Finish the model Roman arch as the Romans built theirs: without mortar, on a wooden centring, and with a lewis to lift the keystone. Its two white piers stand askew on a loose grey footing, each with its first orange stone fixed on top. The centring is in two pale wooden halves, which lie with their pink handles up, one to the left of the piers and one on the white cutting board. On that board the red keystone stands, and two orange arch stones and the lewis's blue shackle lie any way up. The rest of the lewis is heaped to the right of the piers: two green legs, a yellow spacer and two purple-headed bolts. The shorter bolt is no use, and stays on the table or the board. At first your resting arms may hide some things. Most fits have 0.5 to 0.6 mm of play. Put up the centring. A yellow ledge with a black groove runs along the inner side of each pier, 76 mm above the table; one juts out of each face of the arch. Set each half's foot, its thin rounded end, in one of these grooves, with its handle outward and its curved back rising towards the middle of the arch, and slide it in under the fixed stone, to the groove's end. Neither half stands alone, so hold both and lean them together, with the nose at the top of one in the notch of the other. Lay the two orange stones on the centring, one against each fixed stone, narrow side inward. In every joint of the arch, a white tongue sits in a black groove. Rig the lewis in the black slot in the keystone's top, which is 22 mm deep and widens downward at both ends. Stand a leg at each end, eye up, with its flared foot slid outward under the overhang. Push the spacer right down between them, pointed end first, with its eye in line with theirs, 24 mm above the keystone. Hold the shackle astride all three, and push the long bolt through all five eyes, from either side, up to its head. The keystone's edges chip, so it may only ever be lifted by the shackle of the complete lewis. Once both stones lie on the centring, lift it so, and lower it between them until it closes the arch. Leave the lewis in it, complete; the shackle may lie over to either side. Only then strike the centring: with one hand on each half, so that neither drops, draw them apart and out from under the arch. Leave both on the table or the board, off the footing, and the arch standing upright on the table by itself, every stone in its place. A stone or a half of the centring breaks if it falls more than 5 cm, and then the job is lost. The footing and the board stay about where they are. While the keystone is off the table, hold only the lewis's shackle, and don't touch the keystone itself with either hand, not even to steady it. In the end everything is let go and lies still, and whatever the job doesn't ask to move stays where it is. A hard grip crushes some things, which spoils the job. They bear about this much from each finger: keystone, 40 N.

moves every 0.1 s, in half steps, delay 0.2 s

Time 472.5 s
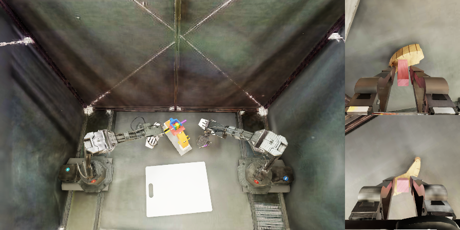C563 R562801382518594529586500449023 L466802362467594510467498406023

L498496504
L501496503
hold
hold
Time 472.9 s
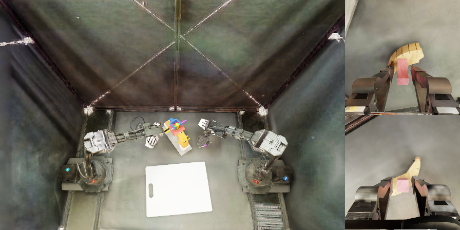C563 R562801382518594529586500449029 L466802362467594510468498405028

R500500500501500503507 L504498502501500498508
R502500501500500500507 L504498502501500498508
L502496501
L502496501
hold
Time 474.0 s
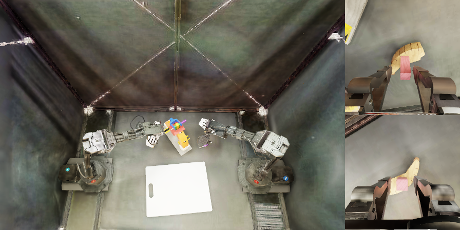C563 R562797381517594530586501448035 L468797363469594511469500405035

R486448475497498496500 L518450482498502504500
R490468484 L512466484
R490480493 L508484488
R492488498 L505494494
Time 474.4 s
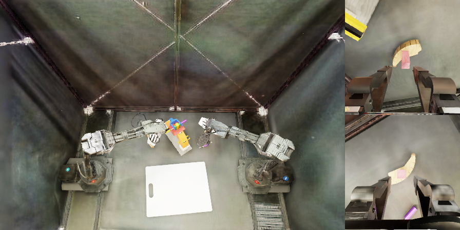C563 R561789378519594528586498448035 L470789362467594510470500405035

R492492498 L504498495
R489490499 L504498495
R491490500 L503500495
R493494501 L504498495
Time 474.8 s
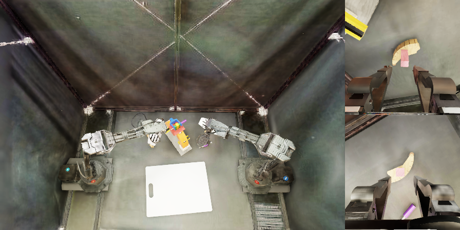C563 R561788377519594528586498448035 L470788361467594510469500405035

R495496502
hold
hold
hold
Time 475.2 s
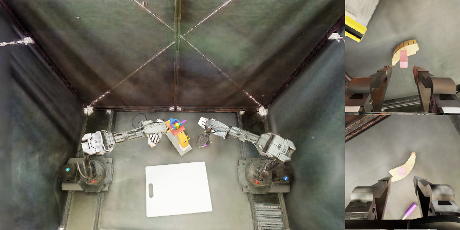C563 R560787377518594529586499449035 L471788361468594510468500405035

hold
hold
hold
hold
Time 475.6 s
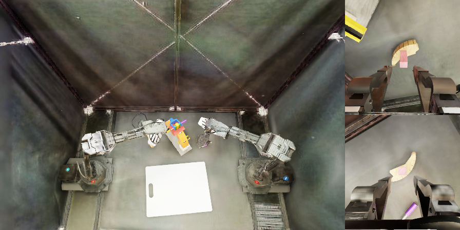C563 R560787377518594529586500449035 L471788361468594510468499405035

hold
hold
hold
hold
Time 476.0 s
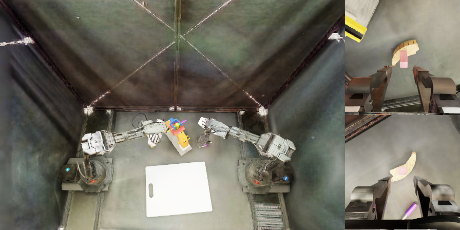C563 R560787377518594529586500449035 L471788361468594510468500405035

hold
hold
hold
hold
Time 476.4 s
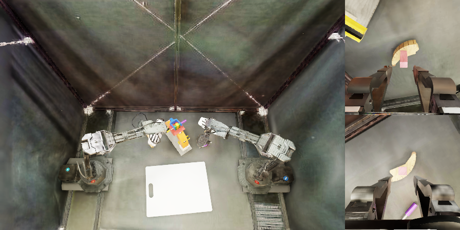C563 R560787377518594529586500449035 L471788361468594510468500405035

done
